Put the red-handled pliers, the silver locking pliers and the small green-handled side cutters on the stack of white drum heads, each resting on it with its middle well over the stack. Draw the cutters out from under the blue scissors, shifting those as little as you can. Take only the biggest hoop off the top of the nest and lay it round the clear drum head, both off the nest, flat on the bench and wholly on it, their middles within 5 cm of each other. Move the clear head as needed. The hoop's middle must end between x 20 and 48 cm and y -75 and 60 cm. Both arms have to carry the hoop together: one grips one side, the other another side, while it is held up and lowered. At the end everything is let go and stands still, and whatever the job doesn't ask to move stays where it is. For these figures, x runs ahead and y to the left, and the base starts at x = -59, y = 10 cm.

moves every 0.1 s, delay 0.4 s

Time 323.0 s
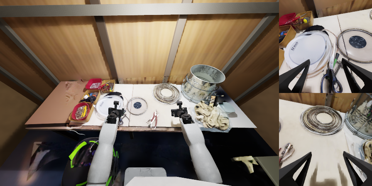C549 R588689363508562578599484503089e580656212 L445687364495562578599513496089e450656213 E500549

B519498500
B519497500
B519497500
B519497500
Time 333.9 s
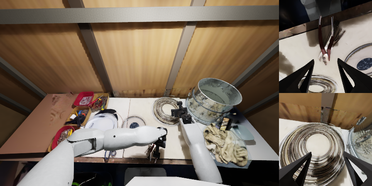C549 R589688362508562578599484503089e582655211 L533698291499600499404500528065e427629273 E500549

L503504498
L502502499
L502501499e501504495
Le500504495
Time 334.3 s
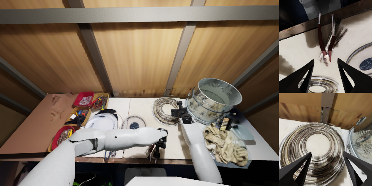C549 R589688362508562578599484503089e582655211 L534700290500600501405499531065e428629273 E500549

L501502497
hold
hold
hold
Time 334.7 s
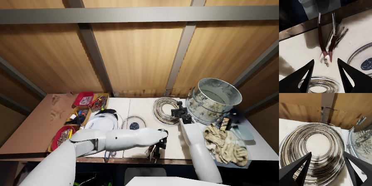C549 R589688362508562578599484503089e582655211 L535701290500600500405500531065e429630273 E500549

hold
L497510501
L495518501
L494521500499501500500
L494519497
L495513498e499508487
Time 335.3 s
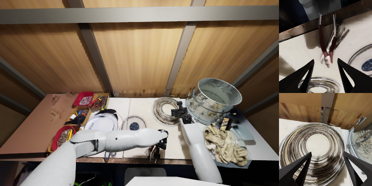C549 R589688362508562578599484503089e582655211 L535701290500600501405499532065e429630272 E500549

L497510499e500509487
L498510496
L497511496
L498509499
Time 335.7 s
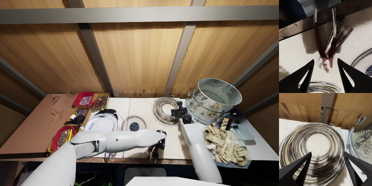C549 R589688362508562578599484503089e582655211 L533708291500600501406500533065e429632270 E500549

L499508500
L499508499
L500506498e501505493
L500503498500500500460e501505493
